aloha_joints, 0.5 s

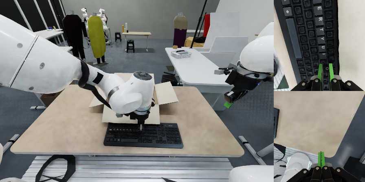R joints -1 -44 -9 -148 -6 104 -24, 314 -474 214, 0 0 -100, 34 -94 0, 0. L joints -58 6 -1 -128 4 136 -145, 293 -51 51, 5 0 -100, 100 -6 5, 14. Camera -53 -23 574, 79 -1 -61, 0 -100 2
[-1.004, 0.101, -0.021, -2.240, 0.063, 2.372, -2.531, 0.16, -0.020, -0.766, -0.155, -2.591, -0.108, 1.818, -0.416, 0.00]

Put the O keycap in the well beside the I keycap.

[-1.009, 0.121, -0.022, -2.259, 0.063, 2.411, -2.562, 0.00, -0.020, -0.766, -0.155, -2.591, -0.108, 1.818, -0.416, 0.00]
